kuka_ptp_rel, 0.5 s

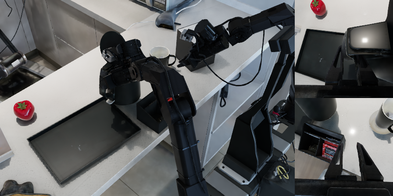R joints 42 110 -85 16 -12 18, 374 -36 187, 65 33 -69, 35 -93 -11, 26. L joints -20 117 -91 16 29 -6, 494 240 195, 76 24 -61, 11 -96 -24, 20. Camera -207 745 972, 49 -51 -71, -72 -70 0

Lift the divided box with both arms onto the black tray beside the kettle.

R: PTP_REL {A1 7.22, A2 13.11, A3 -20.13, A4 26.17, A5 -6.63, A6 20.29}
L: PTP_REL {A1 0.61, A2 -2.72, A3 4.66, A4 7.92, A5 13.94, A6 -16.36}
L: GRIP(0.0)
